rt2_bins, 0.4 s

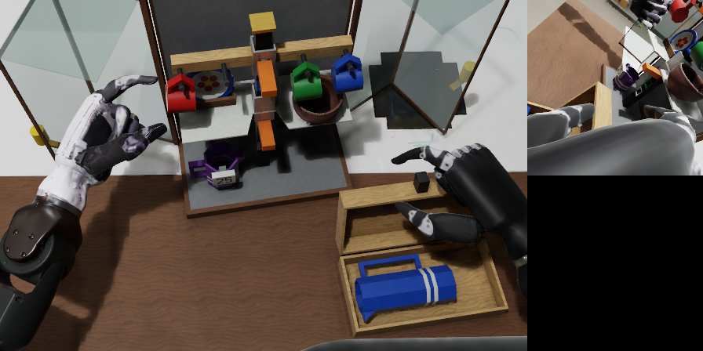R 445 -107 168, 13 93 -36, 81 11 57, 47, tips -26 85 165, -28 153 171, -36 102 114, -47 103 106, -63 105 95. L 517 186 228, 17 -92 36, 97 22 11, 54, tips 15 98 155, 12 171 153, 27 113 100, 43 111 100, 65 111 101. Camera 97 54 858, 46 0 -89, 1 -100 0

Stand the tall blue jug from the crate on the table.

0 99 120 102 77 118 109 101 128 128 128 128 128 128 128 128 128 128 128 128 128 128 128 128 128 128 128 128 128 81 128 127 128 128 128 128 128 128 128 128 128 128 128 128 128
